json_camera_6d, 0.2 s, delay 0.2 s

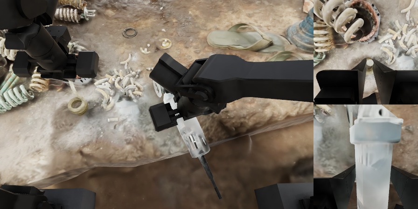R 71 27 566, -7 25 97, 94 -31 15, 55. L -230 -69 541, 2 34 94, 100 1 -3, 10. Camera 539, 0 -48 -88
{"right": {"position": [0.071, 0.027, 0.566], "rotation": [-0.336, -0.918, 0.213, 0.939, -0.309, 0.150], "gripper": 0.055}, "left": {"position": [-0.230, -0.069, 0.541], "rotation": [0.023, -0.939, 0.343, 0.999, 0.014, -0.028], "gripper": 0.010}}

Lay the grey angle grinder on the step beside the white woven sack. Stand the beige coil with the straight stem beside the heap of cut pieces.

{"right": {"position": [0.071, 0.026, 0.568], "rotation": [-0.334, -0.920, 0.206, 0.940, -0.309, 0.145], "gripper": 0.086}, "left": {"position": [-0.230, -0.067, 0.541], "rotation": [0.023, -0.936, 0.352, 0.999, 0.014, -0.028], "gripper": 0.032}}
